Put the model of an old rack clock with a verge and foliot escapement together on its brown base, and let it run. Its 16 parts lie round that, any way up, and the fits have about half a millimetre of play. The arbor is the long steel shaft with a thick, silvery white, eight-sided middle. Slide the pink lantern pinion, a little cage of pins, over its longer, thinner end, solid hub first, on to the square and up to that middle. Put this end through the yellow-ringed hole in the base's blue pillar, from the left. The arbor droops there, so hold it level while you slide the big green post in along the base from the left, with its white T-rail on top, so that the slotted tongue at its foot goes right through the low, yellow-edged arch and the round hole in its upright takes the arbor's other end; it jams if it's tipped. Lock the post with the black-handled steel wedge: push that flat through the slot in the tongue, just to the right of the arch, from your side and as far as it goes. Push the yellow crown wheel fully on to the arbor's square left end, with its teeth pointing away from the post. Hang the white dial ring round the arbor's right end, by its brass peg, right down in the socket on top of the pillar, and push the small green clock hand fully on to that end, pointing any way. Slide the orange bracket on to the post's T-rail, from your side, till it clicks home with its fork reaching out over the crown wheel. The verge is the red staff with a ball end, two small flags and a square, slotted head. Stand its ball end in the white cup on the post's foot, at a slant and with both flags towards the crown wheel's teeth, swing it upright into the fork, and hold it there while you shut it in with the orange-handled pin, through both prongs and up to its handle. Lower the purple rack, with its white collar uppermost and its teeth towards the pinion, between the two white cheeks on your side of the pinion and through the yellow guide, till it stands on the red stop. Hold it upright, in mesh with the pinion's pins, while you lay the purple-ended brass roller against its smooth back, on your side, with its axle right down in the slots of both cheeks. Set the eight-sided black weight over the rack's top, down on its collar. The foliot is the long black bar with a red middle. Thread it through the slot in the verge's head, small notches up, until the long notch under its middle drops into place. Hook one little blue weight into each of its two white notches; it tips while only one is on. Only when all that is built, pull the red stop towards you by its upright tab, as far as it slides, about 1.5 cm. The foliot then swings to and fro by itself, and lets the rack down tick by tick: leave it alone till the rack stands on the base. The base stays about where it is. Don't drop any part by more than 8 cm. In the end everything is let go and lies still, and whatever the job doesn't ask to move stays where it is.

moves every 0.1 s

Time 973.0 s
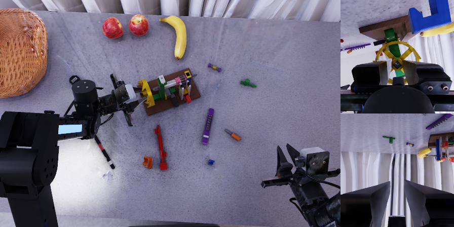C570 R573643280487540591401500486021 L485673331587525543463474589022

L501494500503502499490
L501494500502502499490
L501494500502502499490
L501495499502502499490
L501496499
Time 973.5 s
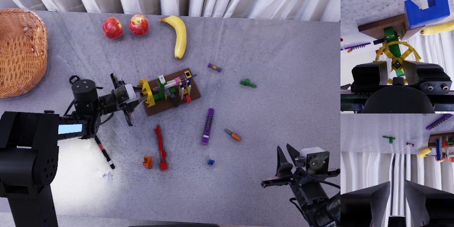C570 R573643280487540591401500486021 L485672331587524542464473589022

L501497499
L501498500
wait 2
L502499501
L504500502
L506501503
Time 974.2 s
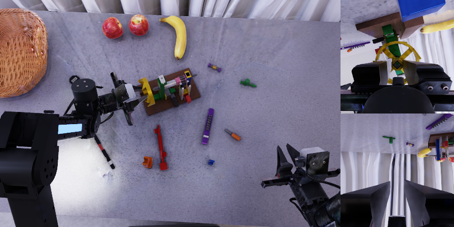C570 R573643280487540591401500486021 L486671332588523542465472589022

L507501504
L506503503
L505505503
L506506504
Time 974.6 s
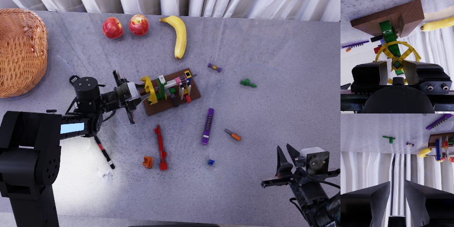C570 R573643280487540591401500486021 L487670332588523542465471589022

L507506503
L510505504
L500500500500500500490
L500500500
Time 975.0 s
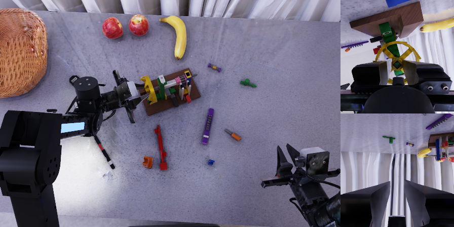C570 R573643280487540591401500486021 L487671333588523542464472589022

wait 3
L500501499
L498501499
L498502498
L499503497499499501490
L500503497
L499502498
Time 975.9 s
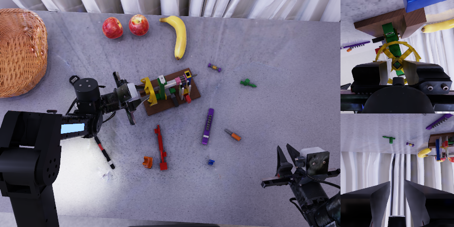C570 R573643280487540591401500486021 L487671332588523542465472589022

L499502499
hold
hold
L499500502
